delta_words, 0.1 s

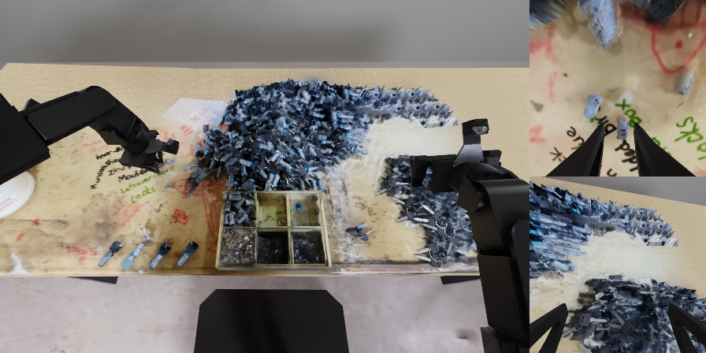R 377 427 291, 12 56 82, 98 -18 -2, 99. L -300 550 352, 11 99 0, -11 1 -99, 29. Base. Camera 567, 0 87 50, 100 0 0

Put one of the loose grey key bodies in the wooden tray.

R right 0 tipaway 0 L close 2 B500500500
